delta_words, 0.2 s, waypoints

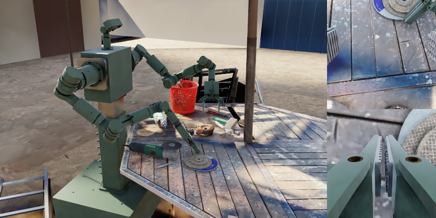R 195 833 1580, 56 83 9, 16 0 -99, 3. L 292 663 1750, -9 67 -74, -99 0 12, 83. Camera 861, 0 34 94, 100 0 0

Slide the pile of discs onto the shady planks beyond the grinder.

R right 21 up 5 away 5 cw 9 tipright 1 open 1 L right 0 open 2
